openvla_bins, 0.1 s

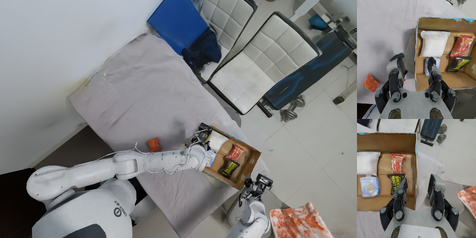R 422 326 963, 32 -53 79, 89 46 -5, 55. L 138 119 987, 28 -25 93, 89 44 -15, 55. Camera 1146, -1 -8 -100

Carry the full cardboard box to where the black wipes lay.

128 129 137 128 128 128 114 128 129 137 128 128 128 116
